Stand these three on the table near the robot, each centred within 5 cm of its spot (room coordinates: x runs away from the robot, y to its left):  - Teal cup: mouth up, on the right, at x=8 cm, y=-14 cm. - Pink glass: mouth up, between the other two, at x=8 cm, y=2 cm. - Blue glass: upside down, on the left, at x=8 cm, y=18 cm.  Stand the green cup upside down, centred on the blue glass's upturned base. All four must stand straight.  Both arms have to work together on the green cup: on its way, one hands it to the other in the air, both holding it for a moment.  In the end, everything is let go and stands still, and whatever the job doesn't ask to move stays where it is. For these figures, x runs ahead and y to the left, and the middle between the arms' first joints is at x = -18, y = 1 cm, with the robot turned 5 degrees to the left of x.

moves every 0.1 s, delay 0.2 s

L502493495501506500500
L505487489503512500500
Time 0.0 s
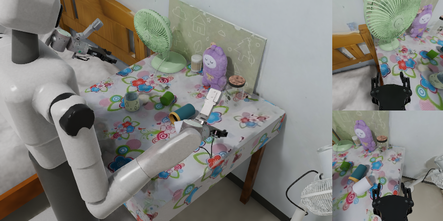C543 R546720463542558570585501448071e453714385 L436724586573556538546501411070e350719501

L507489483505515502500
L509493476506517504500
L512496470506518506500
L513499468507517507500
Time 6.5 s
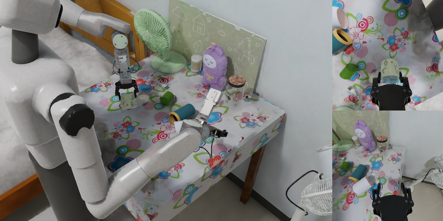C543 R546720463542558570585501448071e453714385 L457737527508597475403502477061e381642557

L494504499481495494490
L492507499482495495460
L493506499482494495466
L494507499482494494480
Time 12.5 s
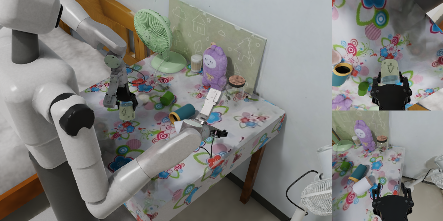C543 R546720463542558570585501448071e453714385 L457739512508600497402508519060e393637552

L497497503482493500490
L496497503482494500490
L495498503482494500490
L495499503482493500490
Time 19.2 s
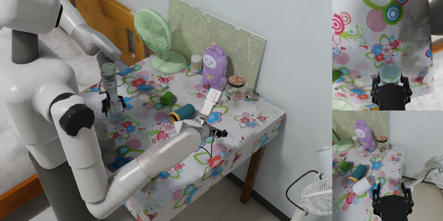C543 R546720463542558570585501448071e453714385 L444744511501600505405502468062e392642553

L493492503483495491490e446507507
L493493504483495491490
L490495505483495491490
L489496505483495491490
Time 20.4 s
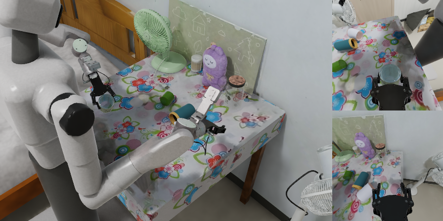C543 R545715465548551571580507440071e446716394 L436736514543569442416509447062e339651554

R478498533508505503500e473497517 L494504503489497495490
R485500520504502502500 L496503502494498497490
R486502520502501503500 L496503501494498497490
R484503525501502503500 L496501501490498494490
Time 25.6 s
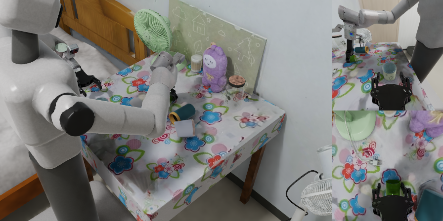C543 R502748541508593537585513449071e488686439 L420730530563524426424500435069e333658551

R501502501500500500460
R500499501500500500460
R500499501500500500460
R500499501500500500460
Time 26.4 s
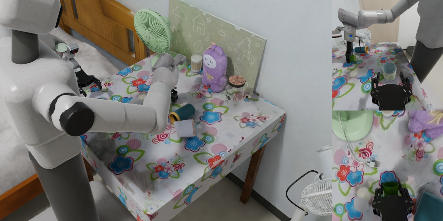C543 R504750542509593536585511449051e489684440 L420730530563524426424500435069e333658551

R492483496507510514490e511502481
R494485494506512513490
R489485495506512514490
R485488494506512514490
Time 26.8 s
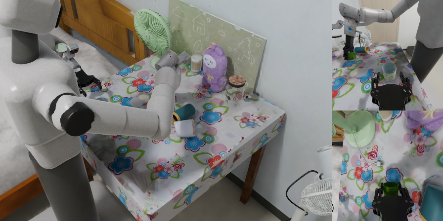C543 R500742541498590544577530443051e492684435 L420730530563524426424500435069e333658551

R484488493505513514490
R483489492504514513490 L502495500503496495500
R483489493505514513490 L504490501505492491500
R481490493505513513490 L507487502507491489500
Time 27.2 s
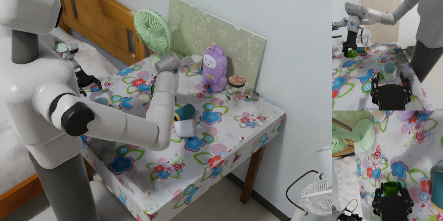C543 R493735539488584553554550432051e491691427 L420730530564524427425502434069e332657551

R482491492503514513490 L510488502508490487500
R480490492503514513490e491514484 L515487502508490486500
R479490493504514513490e490514484 L517489502508491487500
R480491492503514513490 L522488503508492486500
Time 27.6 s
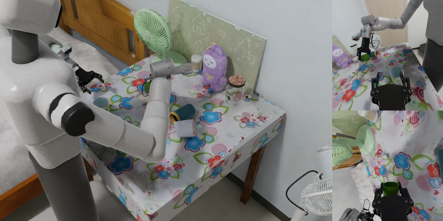C543 R486730537485578561528562427051e487697421 L425725531578519440437523426069e327655548

R479492491503514513490 L525488503508493485500
R477491492503515512490 L529489501508495485500
R478492493502513511490 L528491500508496487500
R483494496502508508490 L519495500505498491500
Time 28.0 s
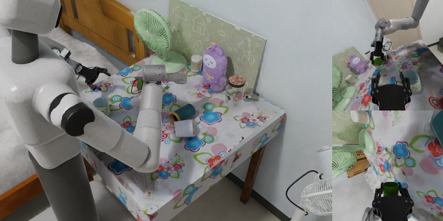C543 R479726535485573567503568427051e483702416 L433721534587510451452543424069e327656548

R488496496501506506490 L516498500504499493500
R489495496501507506490 L516498500505499493500
R490495497502506506490 L515498499504500494500
R491496498501505505490 L512499499503500495500
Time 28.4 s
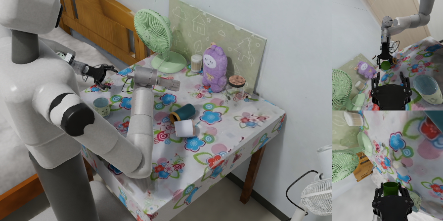C543 R472724532487569571482569429051e477707413 L444717534589500455463558427069e332660550

R495498499501503503490e501500497 L507500500502500497500
R494497499501502502490e503499496 L505501499502500498500
R497497497 L506501499
R495496498501502501490 L506501498501500498500
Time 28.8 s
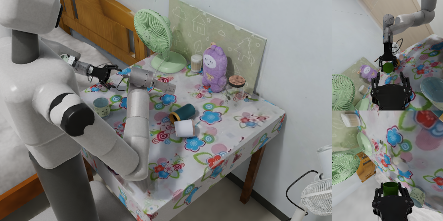C543 R469722532486567573474568432051e474708412 L448716534589496455467563430069e335663551

R495497497 L505501499502500497500e502509499
R493498497500502501490 L505501498e501509499
R494497498500502501490 L505502498501500498500
R495498499 L503501498
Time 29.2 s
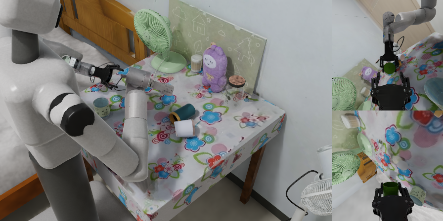C543 R467721531488567573471568433051e474709411 L450716533589495455470567432069e336665551

R498499500
Re504498498
Re504498498
R502499499
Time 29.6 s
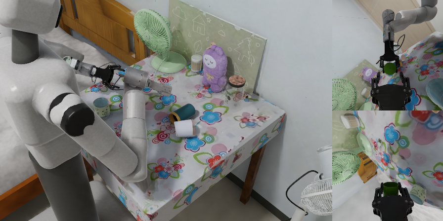C543 R465721531488567573469568433051e474709411 L451716533589494455471568433069e337666551

hold
hold
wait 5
L508500496
L514500492
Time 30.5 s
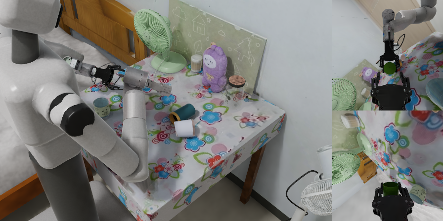C543 R466721531488567573470568433051e474708410 L451716533589494455471568433069e337666551

L514499490
L511498492
L510498494
L509498495
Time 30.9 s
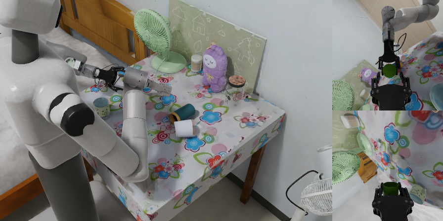C543 R466721531488567573469568433051e474708410 L456716531589494455471567432069e340668552

L507498495
L504498496
L504498497
L506498497
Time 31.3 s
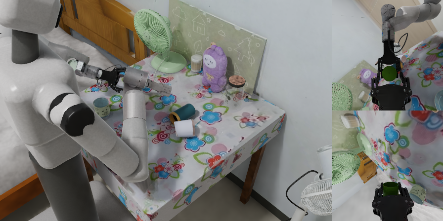C543 R466721531488567573469568433051e474708410 L458716529589494455471567432069e341668552

L507498496
L506498496
L503499498500501500460
L501499499500501500460
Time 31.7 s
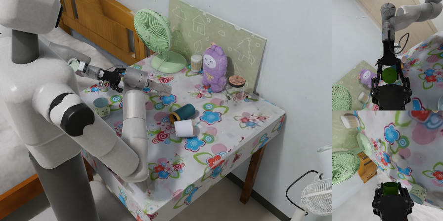C543 R466721531488567573469568433051e474708410 L460716528589494455471567432069e342669552

L500499500500500500460
L500500499500500500460
L500500499500500500460
L500500499500500500460
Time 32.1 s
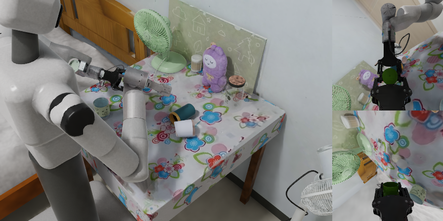C543 R466721530488567573469568433051e474708410 L461716528589493455470567432051e343669553

hold
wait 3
R500500501500500501519
R500500501500500501519
R500500500500500500516
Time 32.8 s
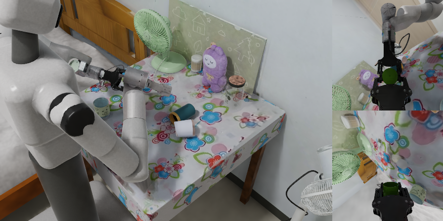C543 R466721530488567573470568433051e474708410 L461716528589493455471567432051e343669553

hold
hold
hold
hold
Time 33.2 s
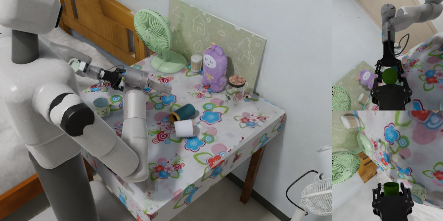C543 R466721531488567573469568433069e475708410 L461716527589493455471567432051e343669553

R502491489
R505481478
R506485483
R514494482502500494500 L492501503500501505490
R522498476503499488500 L484501505499501509490
R521500478502500489500 L485498506500500507490
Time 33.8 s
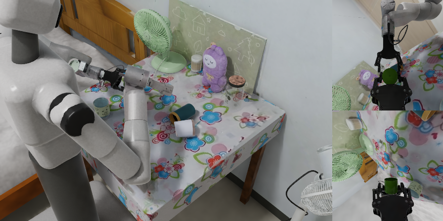C543 R467715525488567574469568433069e476708407 L461716527589493455471567432051e343669553

R521502479501500491500 L486498502500501509490
R524502477502499491500e511489467 L484498501499502511490
R529503474501500491500e510487463 L483496502499502511490
R530505473500500492500 L482497502499502512490
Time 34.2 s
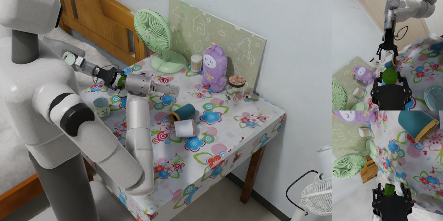C543 R476714516498564577482575437069e479705394 L454717528588507452458560432051e336662552

R529504474501500493500 L481497501499502512490
R529505474501500493500 L480497501500501512490
R529506474500500494500 L480497501500501512490
R529507474500500494500e489494472 L480497500499502511490
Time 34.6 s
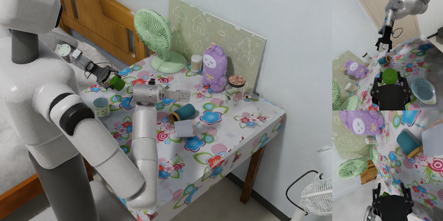C543 R488714506505562579491579439069e482700381 L445718529583523449446550433051e329656549

R529507474500500494500e486496474 L482496501499502511490
R527508474500501496500 L482497501499501512490
R530508474500501496500 L482497500500501512490
R528508475500500496500 L483498500500502511490
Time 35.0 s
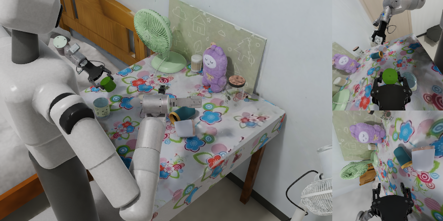C543 R499715497509559580499580440069e479696370 L436718528576537447435537433051e322652545

R517507484e489501491 L492497501500501505490
R513507487499501499500e488506496 L493498501500501506490
R513504489501501500500 L489501499499501510490
R516505487 L490499500499501508490
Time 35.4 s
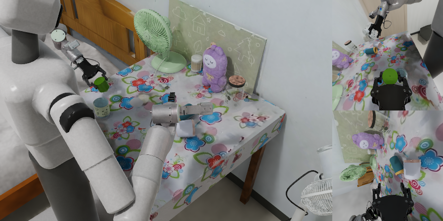C543 R508717489512558580504581441069e477693362 L430719528569547445429526435051e319651543

R513505489499500499500 L493499500500501506490
R507503494e492507501 L494501500500501508490
R502502497e490511505 L494501499499502509490
L496500499499502507490
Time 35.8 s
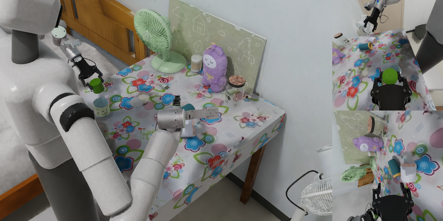C543 R513718485513558580505581441069e476692360 L425720528561555443425516435051e318650542

L497501501500501506490
L499500501500500503490
Re494508505 L500500501500501503490
Re493509506 L499503501500501505490
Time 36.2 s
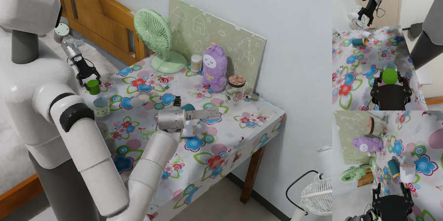C543 R513718485513558580505581441069e473695361 L423721527553561441423506437051e319650543

L500504501500501506490
L500502501500501504490
L502499501
L502499501
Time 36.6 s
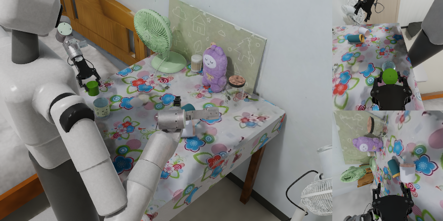C543 R513718485513558580505581441069e472697362 L421723527548564440422500437051e320651544

L502499501
L501499501
L501498501
L501498501
L501498501
L501499501
L501499501
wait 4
R511505494498501502500 L510500489
R521509488495501504500 L520501477
R518505491496501502500 L513500479
R516511494495498501500e506504510 L507502485
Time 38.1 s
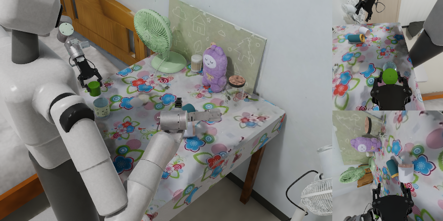C543 R515720483512560579502579439069e472697363 L425723526548565441422500437051e322651545

R517523493493494503500e509505515 L508505488
R520523495493495503500 L508505485
R516522498491494502500 L504508489
R513521501490492502500 L501511493
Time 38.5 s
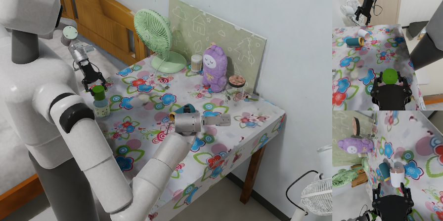C543 R522727480505568573502573432069e476696366 L429724520548564441422501437051e325652547

R510515505493493502500e517500522 L500511496
R508510508495495501500e512502520 L499510498
R502504508498498501500 L499506498500500500519
R501498504 L499504498500500500519
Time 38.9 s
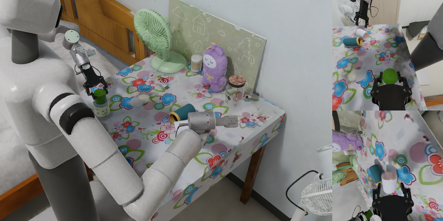C543 R526736479496577564507564424069e483696373 L430727518548564440422501438051e327653548

R500498501 L499502498500500500517
L498501498
L498501497
L498501498
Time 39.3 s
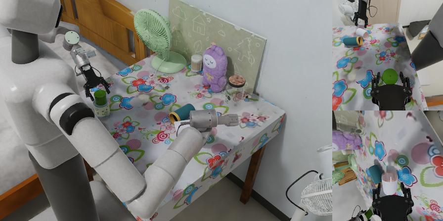C543 R526737481495577563508563423069e484696376 L430728518548565441422501438069e327653548

L499502498
L499502498
L499502498
L494491504
L489481510
L487476517
L486479516
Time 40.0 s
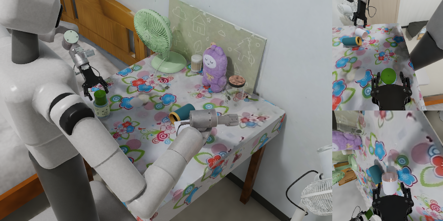C543 R526737481495577563508563423069e484696376 L429727518547564440421500438069e326653548

L488482513
L491486511
L492489509
L493491508
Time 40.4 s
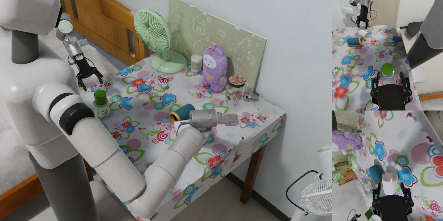C543 R526737481495577563508563423069e485696376 L423718524548565440422500438069e320650543

L494492507
L496494506
L496495505
L496495504
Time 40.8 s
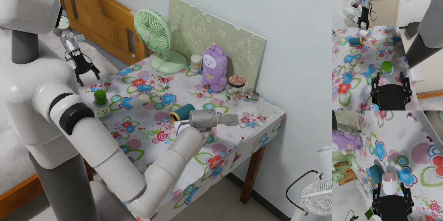C543 R526737481495577563508563423069e485696376 L420715527548565440422501438069e317650541

L497495504
L497495504
L497496504
L499497503
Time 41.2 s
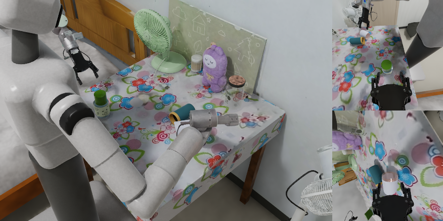C543 R526737481495577563508563423069e485696376 L418714528548565440422501438069e316649541

L500498501
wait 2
R500507506
R500514512
R498516513
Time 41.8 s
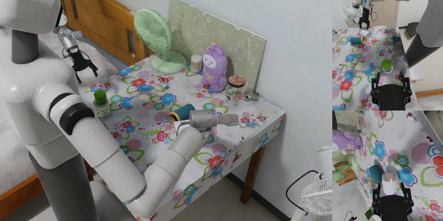C543 R526737481495577563508563423069e484696376 L418713529548565441422501438069e316649540

R498513511
R499510508
R499508507
R499505504500500500460
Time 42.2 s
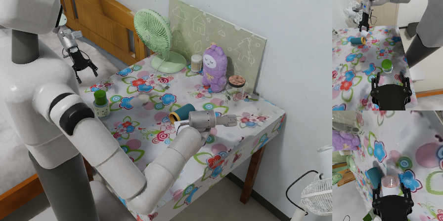C543 R526742485495577563508563423069e484698380 L418713529548564441422501438069e316649540

R499502501500500500460
R499502500500500500460
R499502500500500500460
R499502500500500500460
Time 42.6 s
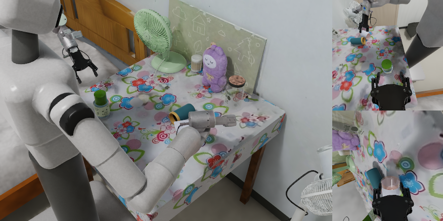C543 R526744487495577563508564423063e484699381 L418713529548564441422501438069e316649540

R496485499501499498490
R493469499502498496490
R494470500506495490490
R493481499508492486490
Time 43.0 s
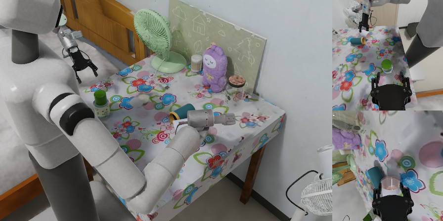C543 R525740487496577564510564424063e483699380 L418713529548564441422501438069e316649540

R488489497508491486490
R487490498508492486490e479506483
R484492497508492486490e477506483
R481492499509492486490
